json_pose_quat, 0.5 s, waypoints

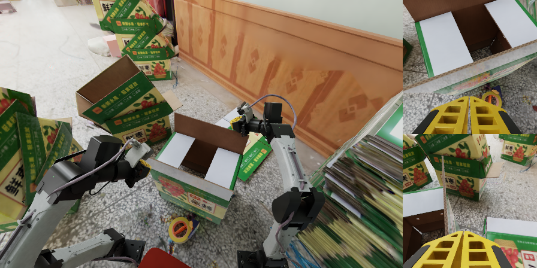R 482 -150 536, 48 79 -38, 85 -53 -1, 0. L 219 168 535, 53 -46 -71, -64 -77 2, 0. Camera -60 -41 1053, 66 4 -75, 8 -100 2
{"right": {"position": [0.482, -0.150, 0.536], "rotation": [0.274, -0.726, -0.403, -0.486], "gripper": 0.000}, "left": {"position": [0.219, 0.168, 0.535], "rotation": [0.139, 0.870, -0.312, 0.356], "gripper": 0.000}}

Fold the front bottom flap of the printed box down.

{"right": {"position": [0.500, -0.210, 0.540], "rotation": [0.287, -0.691, -0.414, -0.518]}, "left": {"position": [0.221, 0.169, 0.511], "rotation": [0.131, 0.875, -0.315, 0.342]}}
